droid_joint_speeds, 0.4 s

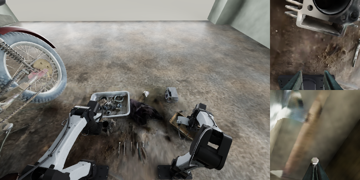R joints -30 94 59 -49 0 -103, 260 -406 49, 10 -6 -99, 95 -31 11, 4. L joints -8 73 66 -84 0 -8, 185 226 153, -4 0 -100, 0 -100 0, 26. Camera -46 -13 825, 66 0 -75, 0 -100 0

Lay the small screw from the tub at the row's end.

[-0.01, 0.00, -0.01, 0.00, -0.01, 0.00, 1.00, 0.15, -0.01, 0.01, 0.00, -0.01, 0.16, 0.72]
